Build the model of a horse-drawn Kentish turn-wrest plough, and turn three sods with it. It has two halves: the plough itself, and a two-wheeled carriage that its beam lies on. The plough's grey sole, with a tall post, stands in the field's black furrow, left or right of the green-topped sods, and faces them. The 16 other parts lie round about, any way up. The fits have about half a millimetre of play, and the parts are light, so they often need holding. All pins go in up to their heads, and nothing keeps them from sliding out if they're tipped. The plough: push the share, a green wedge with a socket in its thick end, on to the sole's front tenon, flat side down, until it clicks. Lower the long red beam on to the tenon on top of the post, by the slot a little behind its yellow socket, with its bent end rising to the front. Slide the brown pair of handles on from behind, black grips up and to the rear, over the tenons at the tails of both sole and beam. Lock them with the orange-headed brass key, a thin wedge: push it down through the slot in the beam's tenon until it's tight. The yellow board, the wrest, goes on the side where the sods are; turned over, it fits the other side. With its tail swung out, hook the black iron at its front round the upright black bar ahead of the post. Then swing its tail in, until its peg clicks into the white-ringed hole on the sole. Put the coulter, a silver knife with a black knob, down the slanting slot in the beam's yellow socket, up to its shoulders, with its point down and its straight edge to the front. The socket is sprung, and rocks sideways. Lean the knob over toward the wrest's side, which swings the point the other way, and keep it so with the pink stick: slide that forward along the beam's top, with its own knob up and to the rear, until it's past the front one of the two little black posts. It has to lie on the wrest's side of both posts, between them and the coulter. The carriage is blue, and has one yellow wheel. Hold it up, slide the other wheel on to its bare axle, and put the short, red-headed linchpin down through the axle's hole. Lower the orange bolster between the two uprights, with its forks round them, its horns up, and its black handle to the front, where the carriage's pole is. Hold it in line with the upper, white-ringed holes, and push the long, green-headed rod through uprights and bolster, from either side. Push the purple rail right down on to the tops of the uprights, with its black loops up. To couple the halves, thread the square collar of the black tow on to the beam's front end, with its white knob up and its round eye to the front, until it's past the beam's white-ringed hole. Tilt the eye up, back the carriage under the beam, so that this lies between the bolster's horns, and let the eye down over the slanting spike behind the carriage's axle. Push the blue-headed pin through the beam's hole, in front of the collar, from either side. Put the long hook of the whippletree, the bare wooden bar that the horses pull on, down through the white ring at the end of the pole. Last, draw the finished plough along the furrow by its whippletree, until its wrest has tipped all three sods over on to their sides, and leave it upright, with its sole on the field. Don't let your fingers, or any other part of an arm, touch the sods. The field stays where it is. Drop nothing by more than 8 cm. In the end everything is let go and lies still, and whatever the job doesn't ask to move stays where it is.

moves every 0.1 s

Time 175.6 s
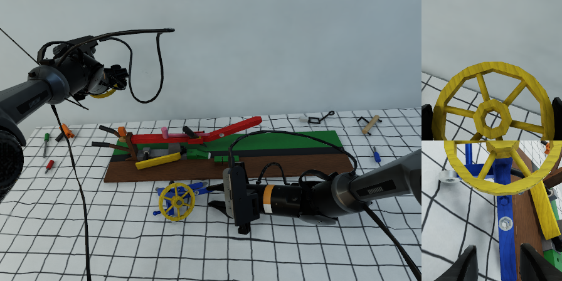C544 R494618335415538536494425566029 L423587399474563573593494537075

R492492497502497503500 L425506492498485499490
R493491498502498502500 L430521492495486499490
R493492498502498502500 L443539493491489499490
R494492499502498502500 L453555494488491498490
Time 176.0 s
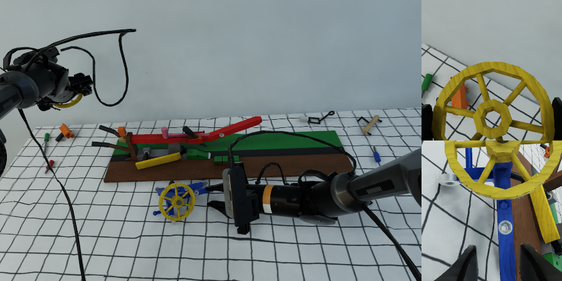C544 R493618335414537535494424565029 L400594396464567565586497551075

R495493499 L465555494488493498490
R496495499 L471548494490494498490
R498497499 L479533495493495498490
R499498499 L484523496495496499490
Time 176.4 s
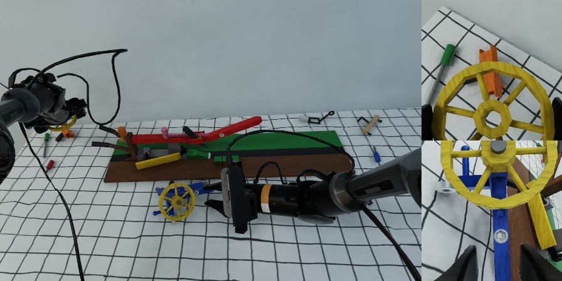C544 R492617335413536535494424564029 L392610393461574555582501557075

L490511499498498499490
L495504501
L498500502
L499499502
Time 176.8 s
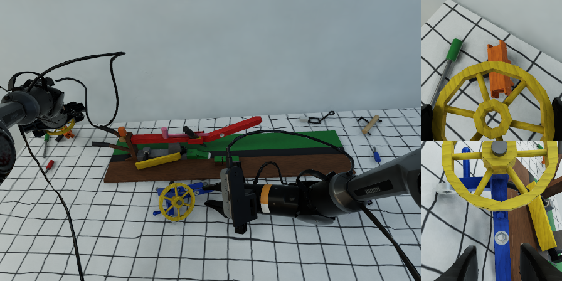C544 R492617335413536534494423564029 L390612392461576552582502558075

L499499502
L499499502
L499499502
hold
hold
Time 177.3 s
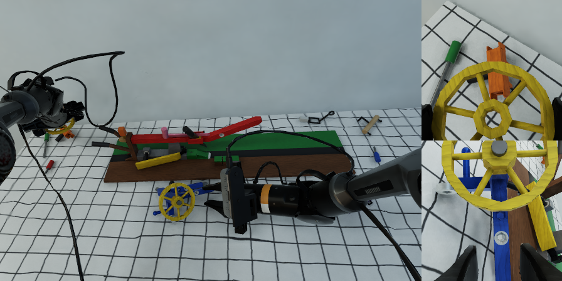C544 R492617335413536534494423564029 L390612393461575553582502558075

hold
hold
R492502504
R483504508
R479508510
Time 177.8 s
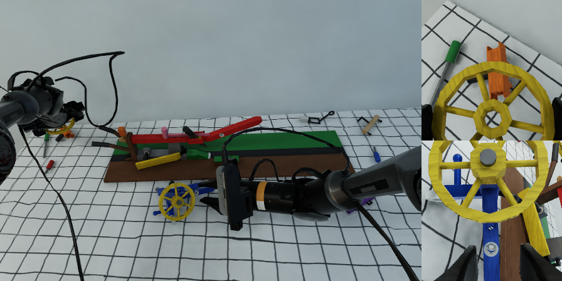C544 R488615336412534534494422562029 L390612393461575553582502558075

R479514510
R488515508498502499500
R496512505497502499500
R501509504498502498500
